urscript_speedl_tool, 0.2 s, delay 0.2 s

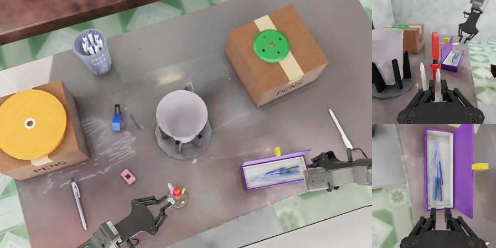R 304 975 168, -43 88 18, -17 -28 95, 15. L -45 938 89, 83 1 56, 56 1 -83, 11. Camera 1045, 0 96 28, 100 0 0

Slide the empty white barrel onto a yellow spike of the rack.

speedl(in_tool([-0.043, 0.013, -0.001, 0.05, -0.13, 0.35]), a=5) # right
rq_move(172) # right
speedl(in_tool([0.071, -0.009, -0.134, -0.02, -0.01, 0.02]), a=5) # left
rq_move(164) # left
